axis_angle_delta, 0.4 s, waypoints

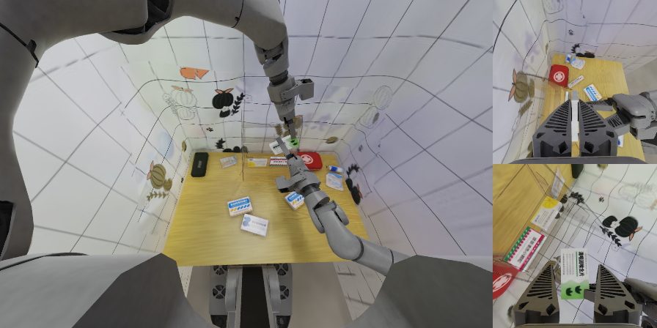R 494 -139 283, 97 19 -16, 4 50 86, 107. L 518 -173 340, -3 -40 -92, -100 -4 5, 15. Base. Head 0 53. Camera 53 25 745, 60 1 -80, 1 -100 0

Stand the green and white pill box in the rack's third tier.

right position: -3.4 -0.7 2.8; gripper: 10.8
left position: 4.0 0.3 2.7; rotation: 0.03 -1.00 -0.03 11.1; gripper: 1.2
base: 0.0 0.0 0.0
head: 0.0 -0.1
